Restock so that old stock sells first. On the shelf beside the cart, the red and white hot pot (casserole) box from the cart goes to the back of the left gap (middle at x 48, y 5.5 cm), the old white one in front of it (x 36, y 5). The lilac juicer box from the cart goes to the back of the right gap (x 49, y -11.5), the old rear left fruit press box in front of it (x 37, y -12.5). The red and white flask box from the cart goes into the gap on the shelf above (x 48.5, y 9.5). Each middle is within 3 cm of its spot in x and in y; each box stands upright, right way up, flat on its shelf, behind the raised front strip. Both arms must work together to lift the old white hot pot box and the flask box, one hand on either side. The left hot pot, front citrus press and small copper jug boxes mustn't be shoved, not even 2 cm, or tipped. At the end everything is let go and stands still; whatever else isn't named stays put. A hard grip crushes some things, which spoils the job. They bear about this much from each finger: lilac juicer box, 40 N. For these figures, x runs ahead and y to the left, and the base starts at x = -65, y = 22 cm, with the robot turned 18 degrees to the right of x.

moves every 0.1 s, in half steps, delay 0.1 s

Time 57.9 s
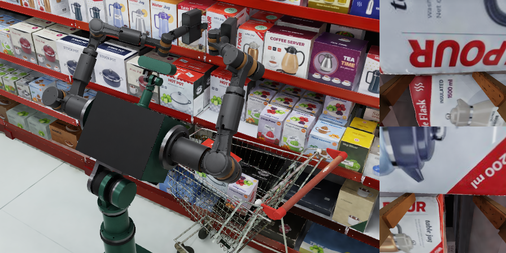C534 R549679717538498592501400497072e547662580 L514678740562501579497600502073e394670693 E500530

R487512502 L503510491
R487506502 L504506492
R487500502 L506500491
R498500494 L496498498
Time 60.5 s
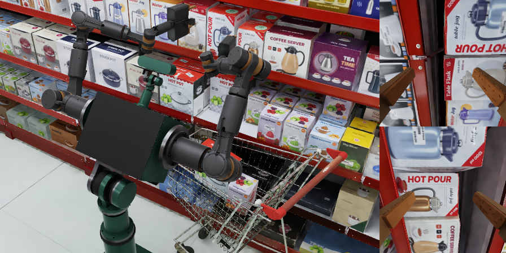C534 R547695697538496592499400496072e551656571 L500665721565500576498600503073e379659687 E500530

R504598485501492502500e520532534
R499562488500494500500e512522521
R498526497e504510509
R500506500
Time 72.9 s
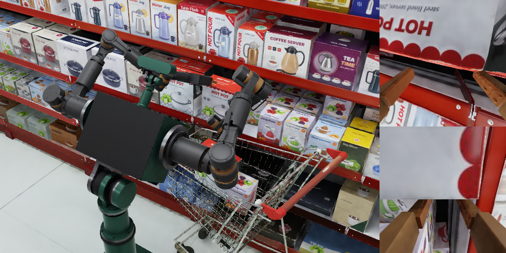C534 R561756692536492593495400493031e560691599 L520746715568544558429521567074e404685698 E500530

R508500494 L491500504
R509500492 L492500506
R497488481 L486488490
R484476472 L480476473
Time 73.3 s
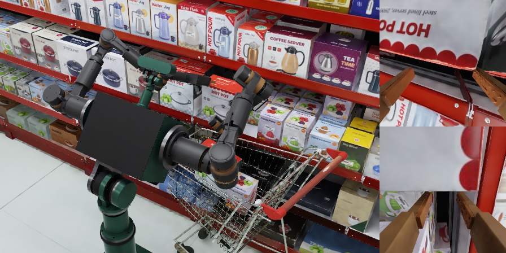C534 R561756690535493593496400494031e560690598 L518747714569544557430521568073e402684699 E500530

R473464460 L474462457
R466456448 L469456449
R462452446 L466450446
R463452448 L464450445
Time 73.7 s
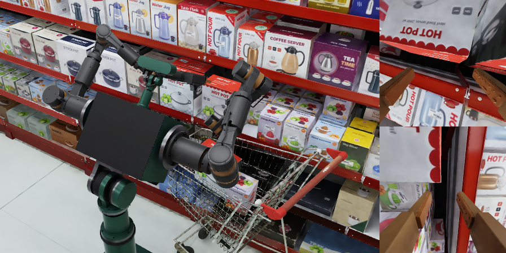C534 R555748680535493593496400494031e558683594 L512740705569545557430521568073e399678696 E500530

R478472471 L479470468
R494492494 L497490492
hold
hold
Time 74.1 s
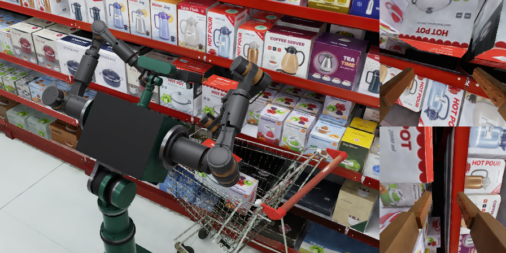C534 R551743675535492593496400493031e556677592 L508734699570544556431522569073e397672693 E500530

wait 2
L499504503499500498500e498506508
L500510507497498492500e501522519
L500520514492492484500e505542533
L497528517489490476500e507560543
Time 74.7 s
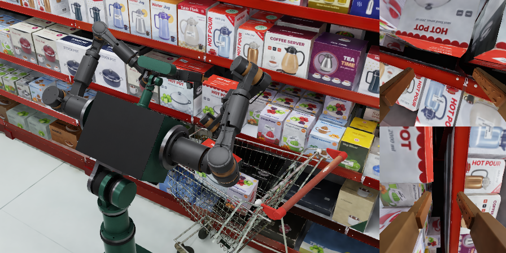C534 R551743675535492593496400493031e556677592 L509735701571542557430527566073e397676696 E500530

L495532518486488471500e506576549
L494534516482488466500e504586550
L491534511479488461500e503594548
L486532507479488461500e500594543
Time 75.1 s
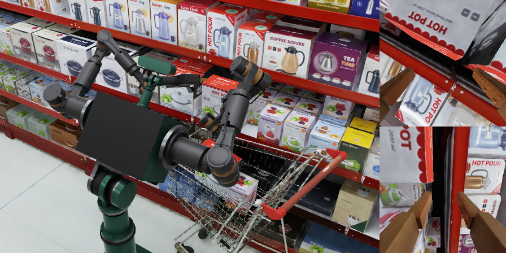C534 R551743675535492593496400493031e556677592 L507740705574530560434550556073e398691706 E500530

L483528504477490462500e497590535
L482522502480492466500e493578529
L484516501485494474500e493560519
L490512499490498485500e495536511
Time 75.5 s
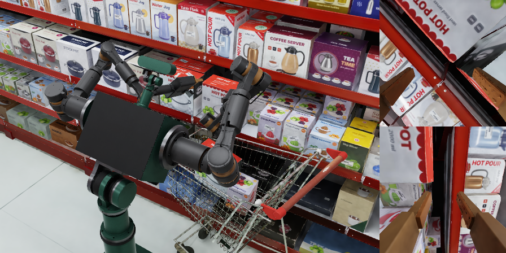C534 R551743675535492593496400493031e556677592 L504744706576519562447572544073e397707712 E500530

L496506501497500495500e498514504
hold
hold
hold
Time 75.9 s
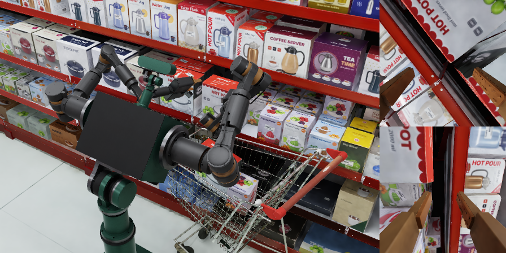C534 R551743675535492593496400493031e556677592 L503746705577516562451577541073e397712714 E500530

hold
L502502503497498495500e503510501
L507506514488492482500e507536503
L512514526481488467500e508568504
L510526534476486456500e508594504
L501538538472482451500e504610499
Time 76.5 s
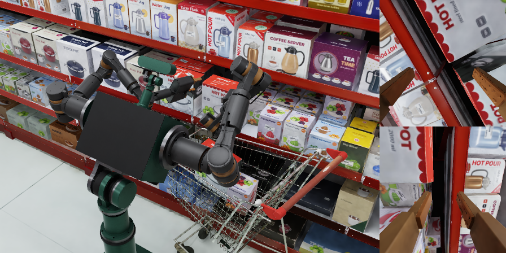C534 R551743675535492593496400493031e556677592 L504747709575508565465589529073e397722715 E500530

L493546536474482450500e503614493
L489548527477486455500e498604489
L484542520482490466500e494582487
L489528512489494481500e494550492
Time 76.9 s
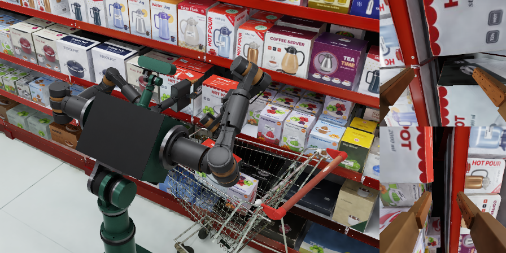C534 R551743675535492593496400493031e556677592 L502755716568494573497599510073e398742713 E500530

L496514505497498492500e499520496
hold
hold
hold
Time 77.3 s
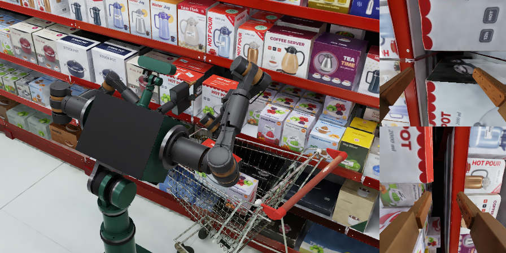C534 R551743675535492593496400493031e556677592 L502758717566492575503600507073e397748713 E500530

hold
R505510504 L501500502500500500460
R508520509502500499500 L502500503500500500460
R509524511503500498500 L503500505500500500467
R509524511503498498500 L503500505500500500478
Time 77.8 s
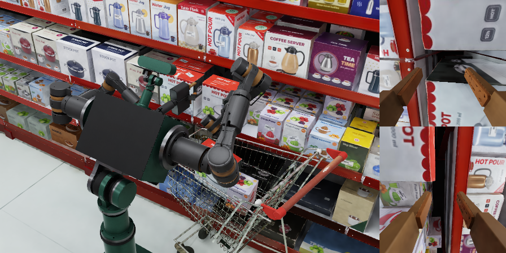C534 R553746676535491593495400493031e557680593 L502758717566492575504600507047e397748713 E500530

R512524511 L503500505500500500490
R512526511503498498500 L505502504
R511524509 L505500504
R508522509 L502500503
